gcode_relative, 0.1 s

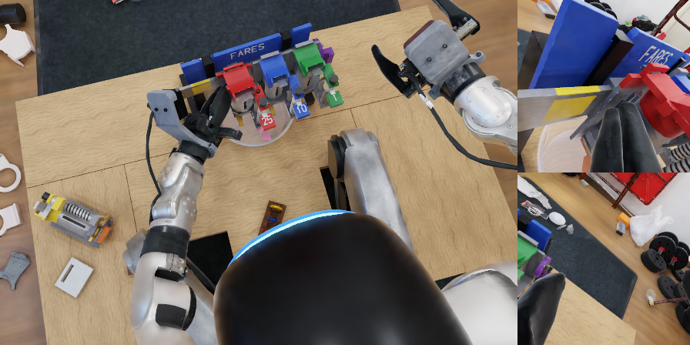R 328 -269 466, 96 6 -28, 21 -82 53, 85. L 397 -18 329, 71 -70 -12, -55 -65 52, 0. Camera 118 34 942, 21 -9 -97, -38 -92 0

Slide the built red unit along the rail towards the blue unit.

T1 G91 G1 X0.4 Y-0.2 Z0.2 A0.0 B0.0 C0.0 S85.0
T2 G91 G1 X0.4 Y0.7 Z0.2 A0.1 B0.0 C0.1 S0.0
